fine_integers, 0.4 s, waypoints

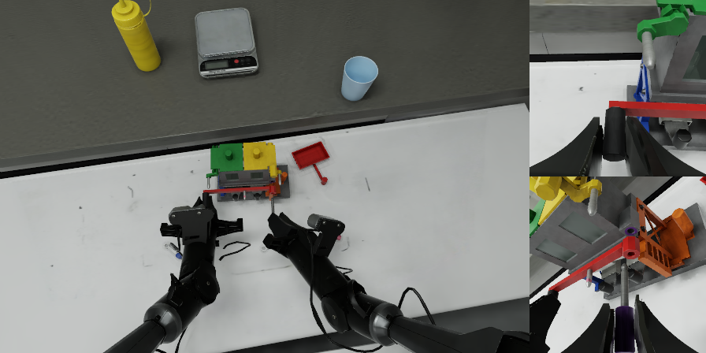R 343 -51 104, 83 37 -42, -4 -71 -71, 12. L 404 94 96, 86 -7 -50, -8 -100 0, 14. Camera 161 1 794, 38 -5 -92, -14 -99 0
34318,-5124,10419,-21409,5124,-11176,1186,40420,9403,9621,26818,-1075,15497,1351

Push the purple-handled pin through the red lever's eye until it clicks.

34949,-5355,10023,-21436,5264,-11063,0,40419,9403,9614,26820,-1077,15498,0
